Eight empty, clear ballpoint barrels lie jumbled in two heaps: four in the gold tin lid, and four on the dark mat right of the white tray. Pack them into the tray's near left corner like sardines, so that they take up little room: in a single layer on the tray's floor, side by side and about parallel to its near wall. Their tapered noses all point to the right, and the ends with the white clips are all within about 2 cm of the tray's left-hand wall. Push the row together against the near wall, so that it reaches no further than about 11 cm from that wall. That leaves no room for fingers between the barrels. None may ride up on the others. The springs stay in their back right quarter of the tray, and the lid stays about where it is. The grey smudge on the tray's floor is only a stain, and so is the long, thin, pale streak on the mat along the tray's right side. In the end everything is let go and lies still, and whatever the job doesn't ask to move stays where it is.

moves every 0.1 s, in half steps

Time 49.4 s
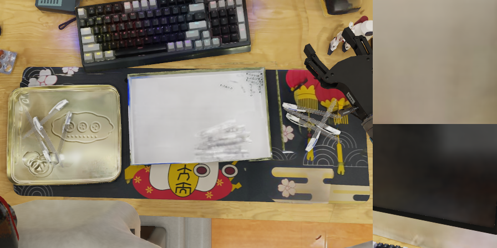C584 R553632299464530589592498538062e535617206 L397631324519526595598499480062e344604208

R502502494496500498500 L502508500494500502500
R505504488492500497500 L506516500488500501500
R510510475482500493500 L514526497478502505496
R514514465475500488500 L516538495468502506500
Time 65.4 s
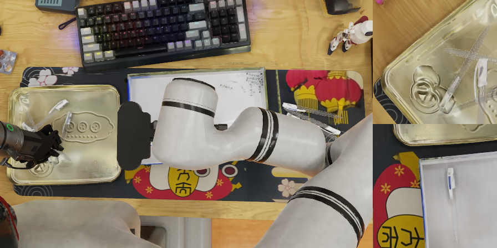C584 R497668261499600500502500600017e547595248 L425666254512599491560500580008e365598260

R550502505500506498500
R560502508500506500500
R579500511500510500500
R552500503498506500500
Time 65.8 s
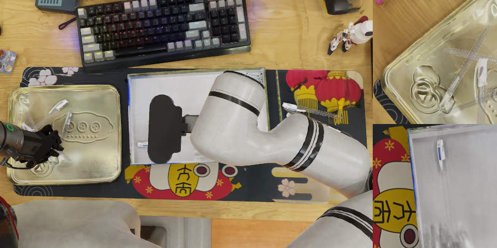C584 R508668263499600501506500600017e556590240 L425666254512599491560500580008e365598260

R552500503498506498500
R558500508500506500500
R577502511500510500500e532480442
R550502503500506500500e518492461
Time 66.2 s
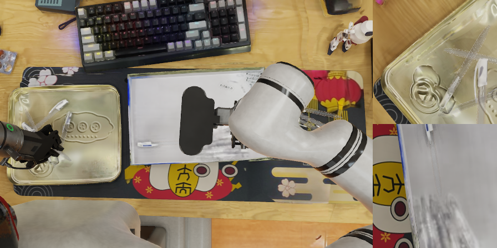C584 R519668265499600501508499600017e561587233 L425666254512599491560500580008e365598260

R548502501498506500500
R560500508500504500500
R577500511500510498500
R548500501498506500500
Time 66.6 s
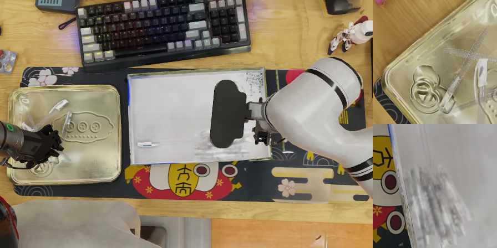C584 R531668267499600500512500599017e564583225 L425666254512599491560500580008e365598260

R548500503500506500500
R558500508500506502500
R576500509500508500500
R546500505
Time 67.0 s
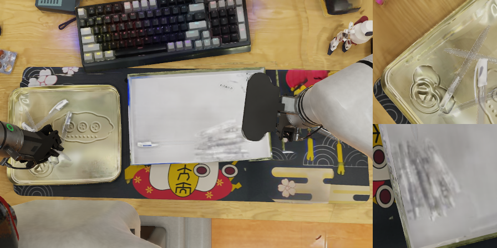C584 R541668268499600501515500599017e566579221 L425666254512599491560500580008e365598260

R546500505500506500505
R558500510500506502505
R575498511500508500500
R544498505e500504494
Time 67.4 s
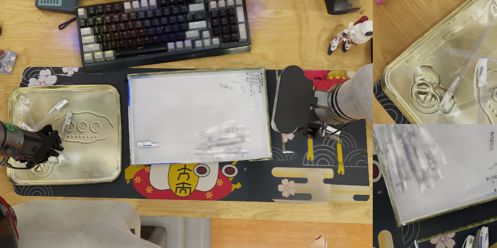C584 R554668270499600501519500598021e567577219 L425666254512599491560500580008e365598260

R540498505500506500500e498506496
R544502503
R550502505500506500500
R538500506
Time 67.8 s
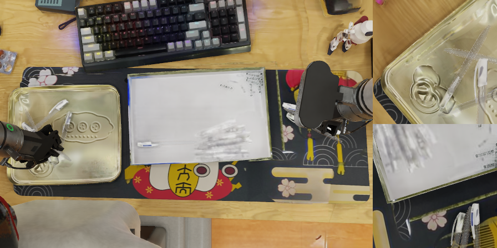C584 R563669271499600500522500598021e567578219 L425666254512599491560500580008e365598260

R530498506
R518498507
R514498507500502500500
R514498507
